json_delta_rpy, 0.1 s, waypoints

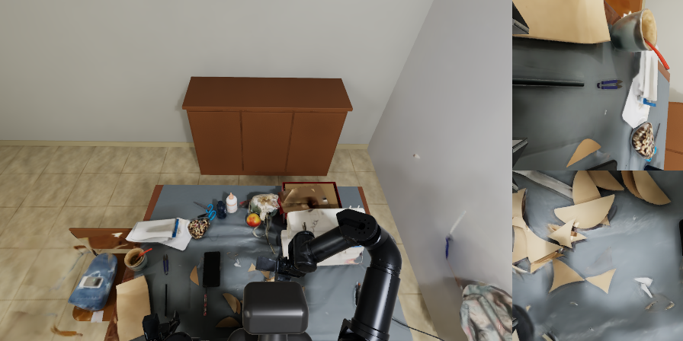R 329 -50 94, 16 25 -95, 98 -15 13, 107. L 182 408 63, 81 18 -56, 22 -98 0, 94. Camera -80 44 1269, 65 0 -76, 1 -100 1

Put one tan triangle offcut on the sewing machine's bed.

{"right": {"position": {"x": 8.5, "y": 26.0, "z": -12.5}, "rotation": {"roll": -1.0, "pitch": 0.8, "yaw": 9.1}}, "left": {"position": {"x": -0.6, "y": -0.1, "z": 0.0}, "rotation": {"roll": 0.4, "pitch": 0.5, "yaw": 0.3}, "grip": 0.89}}
